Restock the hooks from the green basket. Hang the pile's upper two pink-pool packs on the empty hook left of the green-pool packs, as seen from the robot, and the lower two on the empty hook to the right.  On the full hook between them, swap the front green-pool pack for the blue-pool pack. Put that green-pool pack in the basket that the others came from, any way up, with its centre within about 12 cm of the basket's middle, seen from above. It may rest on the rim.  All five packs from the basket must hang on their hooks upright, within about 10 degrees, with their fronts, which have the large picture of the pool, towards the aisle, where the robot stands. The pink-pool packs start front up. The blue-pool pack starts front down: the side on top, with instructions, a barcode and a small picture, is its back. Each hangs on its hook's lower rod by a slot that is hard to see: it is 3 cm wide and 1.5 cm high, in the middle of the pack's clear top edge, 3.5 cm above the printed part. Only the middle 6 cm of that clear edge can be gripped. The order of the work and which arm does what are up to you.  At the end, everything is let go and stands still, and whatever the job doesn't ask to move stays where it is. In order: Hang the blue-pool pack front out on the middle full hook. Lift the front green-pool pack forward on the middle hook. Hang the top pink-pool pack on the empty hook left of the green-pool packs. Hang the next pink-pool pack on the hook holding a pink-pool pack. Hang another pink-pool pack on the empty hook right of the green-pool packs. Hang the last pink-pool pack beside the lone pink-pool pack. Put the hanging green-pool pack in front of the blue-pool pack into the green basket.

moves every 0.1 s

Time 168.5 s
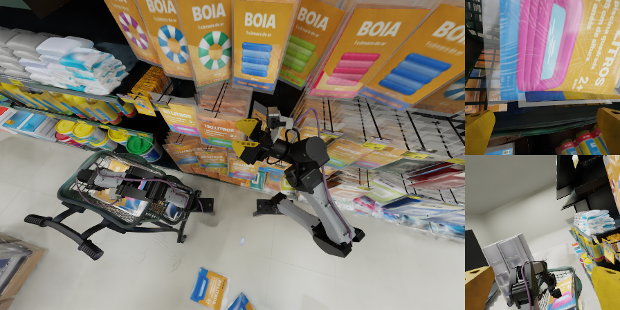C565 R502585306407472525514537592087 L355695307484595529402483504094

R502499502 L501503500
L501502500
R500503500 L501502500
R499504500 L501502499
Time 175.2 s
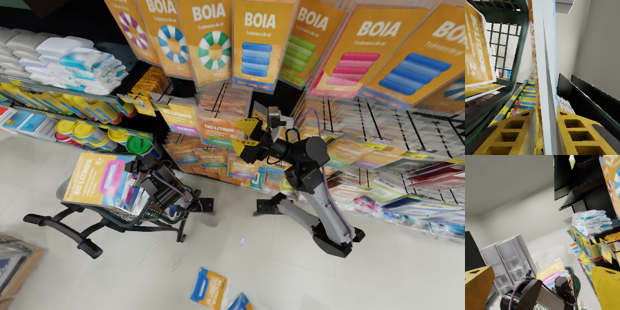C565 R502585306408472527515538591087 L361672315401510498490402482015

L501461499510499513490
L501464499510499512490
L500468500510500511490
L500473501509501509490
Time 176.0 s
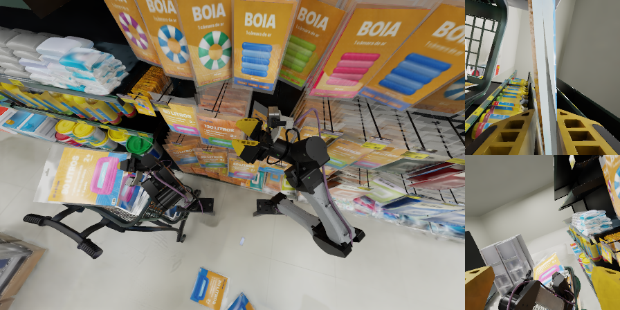C565 R502585306408472527515538591087 L361662314400498496503404472015

L499503502
L499504502
L499504502
L499504502
L499504502
L499504502
L499504502
L499503502
L500503501
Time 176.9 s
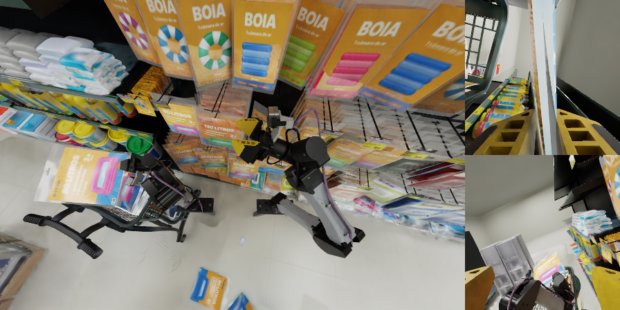C565 R502585306408472527515538591087 L361662315400498497502404473015

L500502501
hold
hold
hold
hold
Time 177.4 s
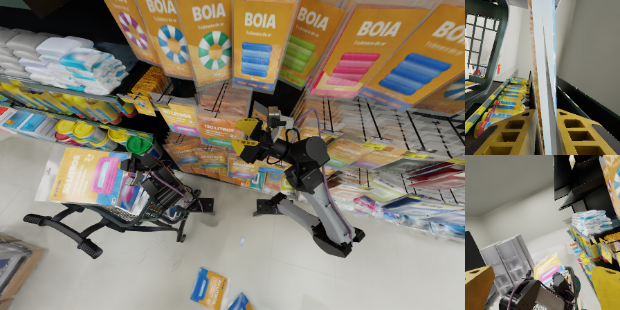C565 R502585306408472527515538591087 L361662315400499497502404473015

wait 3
L510486503503506504490
L521473506506511509490
L535455509510518515490
L545444510513522520490
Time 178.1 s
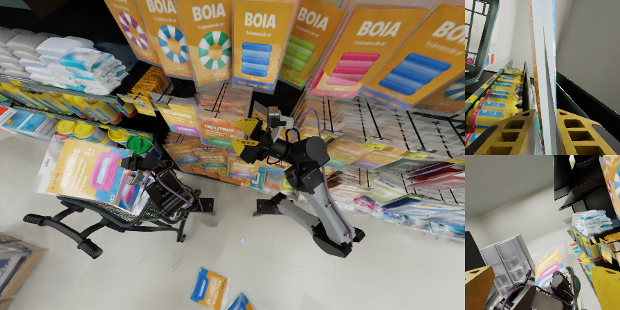C565 R502585306408472527515538591087 L367655317401492507505406467015

L552437510514525523490
L555434510514527525490
L560433510514528527490
L563433511514530528490
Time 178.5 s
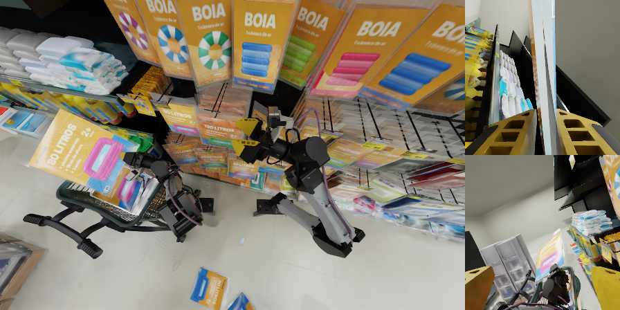C565 R502585306408472527515538591087 L383634320410467527516416448015

L566434511513531529490
L569436510512531530490
L573436507511532531490
L576434505511532532490
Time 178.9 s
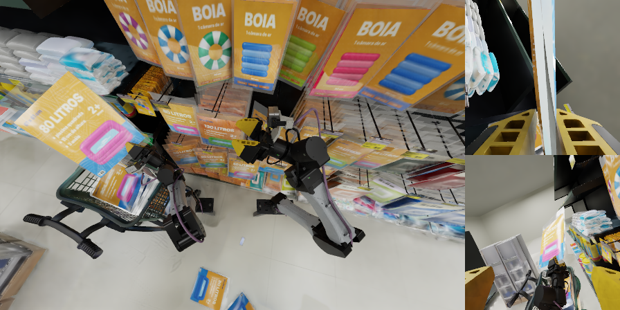C565 R502585306408472527515538591087 L401617323431442544517428432015

L580432501512533533490
L584431497513533535490
L587437494511533536490
L588443492510532536490
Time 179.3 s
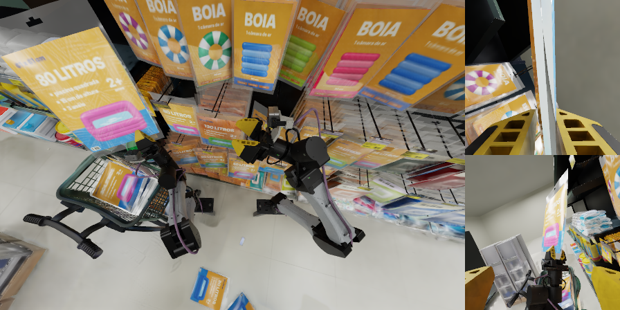C565 R502585306408472527515538591087 L424597323467421551511443419015

L589451490508531537490
L588457489507531538490
L584466489505528537490
L580473489504527536490
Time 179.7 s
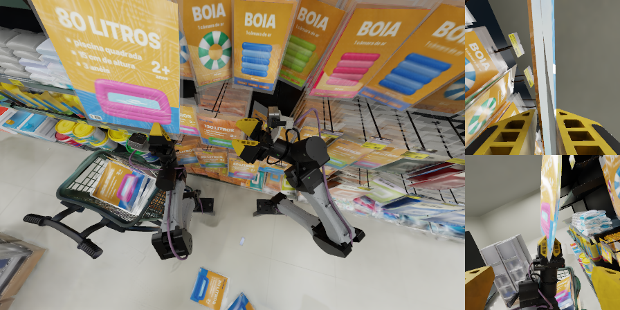C565 R502585306408472527515538591087 L451580316515411543501457410015

L571482492501524533490
L562489498498520530490
L549496504495516525490
L540499509493513521490
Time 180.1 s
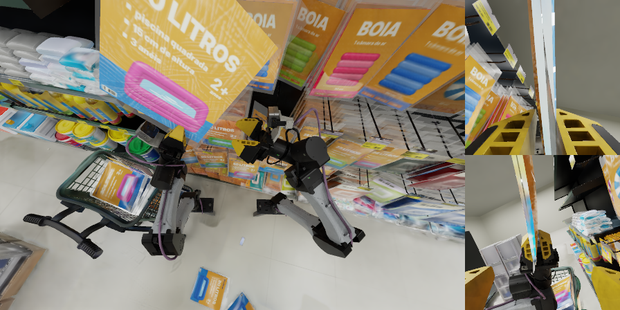C565 R502585306408472527515538591087 L470574308550418527494466406015

L523503516490507512490
L509505522488503504490
L499506527487499498490
L494504528486498495490
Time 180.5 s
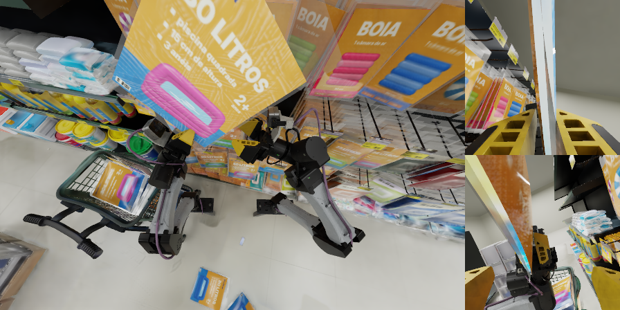C565 R502585306408472527515538591087 L478574305565426520492468406015

L492502527487498493490
L492501527487498493490
L491501525488498493490
L491500522490498493490
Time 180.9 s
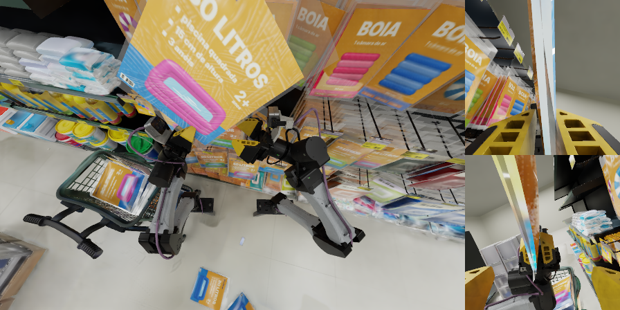C565 R502585306408472527515538591087 L478575308565428524493463407015

L492499517492498493490
L493499511495499494490
L495499503498499496490
L498499497
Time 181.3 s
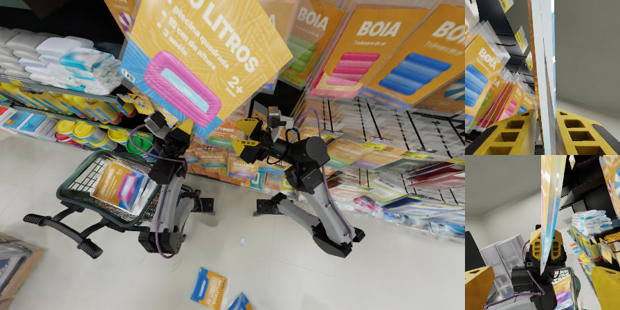C565 R502585306408472527515538591087 L476575314560426532492455411015

L500500494
L501500494
L502501495
L502500495
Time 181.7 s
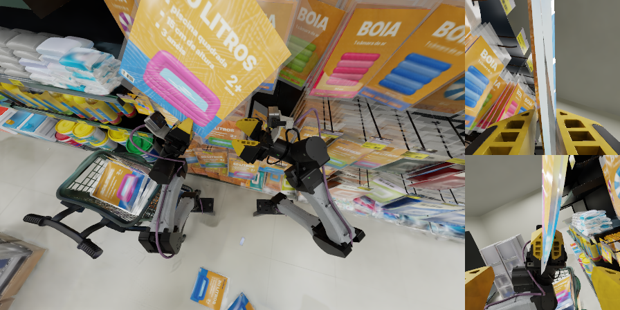C565 R502585306408472527515538591087 L475575314559426532492455411015

L502500496
L502501497
L502501498
L502501499
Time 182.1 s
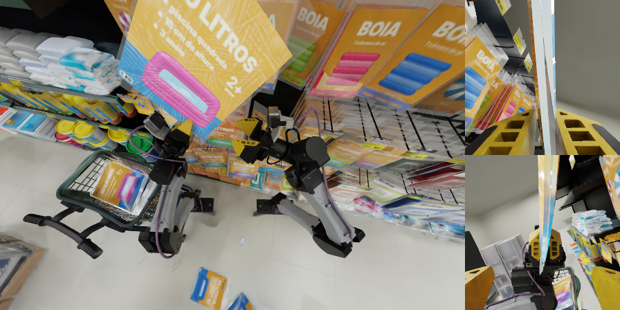C565 R502585306408472527515538591087 L475575313559425531492457410015

L502502500
L501501501
hold
hold
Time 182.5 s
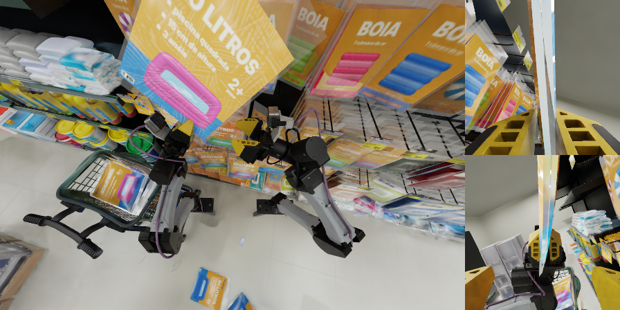C565 R502585306408472527515538591087 L476575313560426530492456410015

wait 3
R497492504501500502500
R495484507501501503500
R492473511502501504492
R491465514502502506492
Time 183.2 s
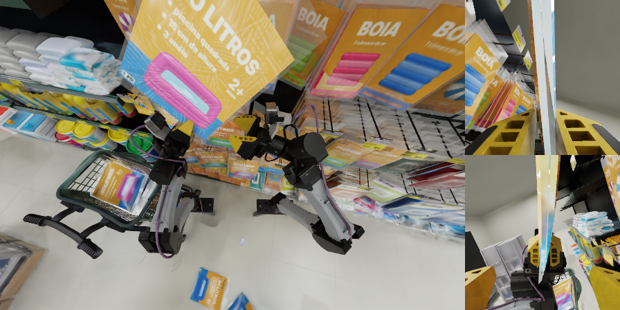C565 R500581308408471526514537592082 L476575313560426530491456410015

R491461515502503507491
R492460513502504507495
R493462513501504507493
R495464513501504507500
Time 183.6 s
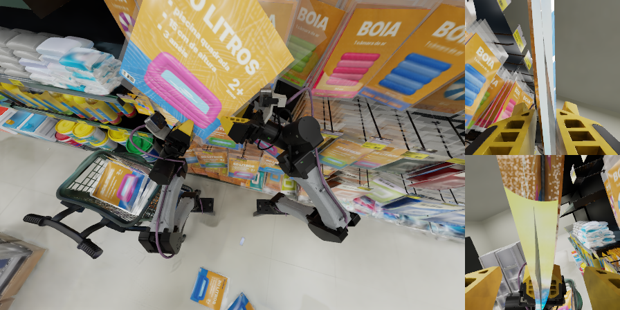C565 R495572314410467527514537592072 L476575313560426531491456411015

R498472510501504506484
R499478508500503505487 L502501498
R500485504500503504460 L504502497501501503490
R501488502500502503460 L505503497501501504490
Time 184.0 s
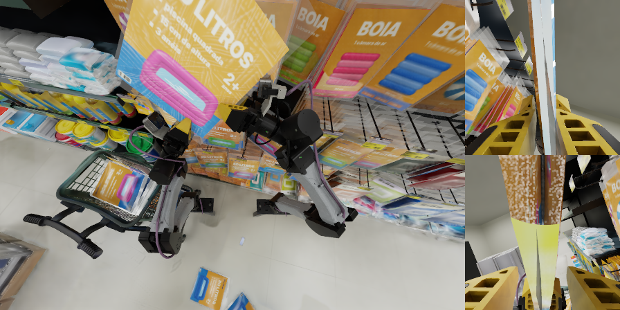C565 R493567316411464529515537592043 L474574314557424532491456411015

R502491501500502502460 L505503498501501504490
R503491501500501502477 L505503497501501504490
R503492501501501502484 L505503497502501504490
R503492501501501502485 L505503497502501504490
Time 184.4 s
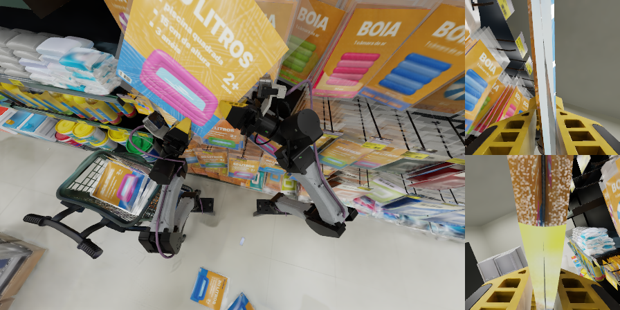C565 R493567316411464529514538591015 L474574314557424532491455411015

R503492501501501502485 L505503497502501504490
R503492500 L505502495502501504490
R503492499 L505502495502501504490
R503493499502501502490 L506502495502501504490
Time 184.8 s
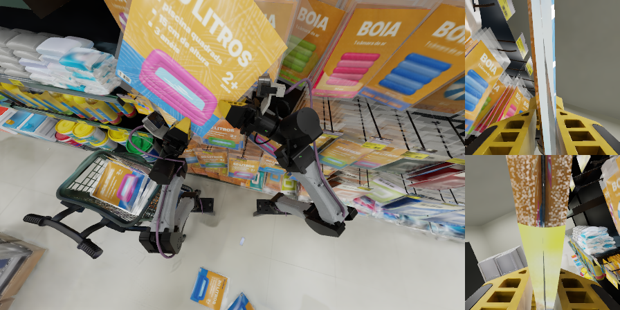C565 R493567316411465529514538591015 L474574314556424533491455411015

R504493499502502502490 L506502496502501504490
R504493499502502502490 L505502496502500504490
R503493499502502502490 L505503497502500503490
R503494499502501502490 L505503497502500503490
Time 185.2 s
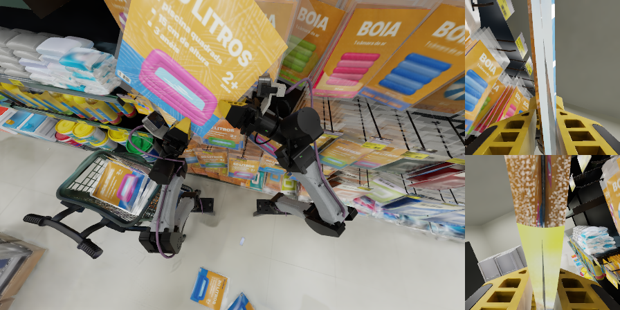C565 R493567316411465529514538591015 L474574314557424532491455411015

R503494500501502503490 L505503499501500503490
R503495500501502503490 L504504499501500503490
R503495500501502503490 L504504499501500503490
R504495501501502502490 L504504499501500503490
R504495501501502502490 L505504499501500503521
R503495501501502502490 L504504499501500503521
R503495501502502503490 L503503500500500502516
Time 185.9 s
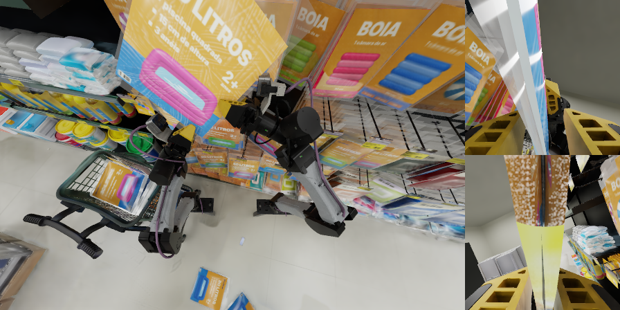C565 R493567316411465529514539591016 L478576311564428527493460409034

R503495499503501502490 L492497510495499493500
R503495499503502502490 L488494512494498490500
R503495498503501502490 L487493512494498489500
R506492499503501502490 L480500510493496484513
